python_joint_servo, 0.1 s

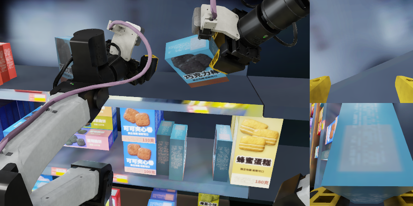R joints 63 53 85 -71 14 -50, 135 -32 377, 56 57 -60, 72 4 70, 34. L joints -3 21 28 2 16 14, 236 152 356, 93 -33 16, -27 -92 -29, 72. Camera -401 4 487, 91 15 -38, 16 -99 0
right.servo_j([1.100, 0.926, 1.486, -1.233, 0.238, -0.878])
right.gripper.move(0.034)
left.servo_j([-0.054, 0.368, 0.496, 0.040, 0.283, 0.246])
left.gripper.move(0.072)

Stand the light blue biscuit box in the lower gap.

right.servo_j([1.392, 0.906, 1.410, -1.289, 0.538, -0.352])
right.gripper.move(0.023)
left.servo_j([-0.116, 0.369, 0.586, -0.130, -0.024, 0.188])
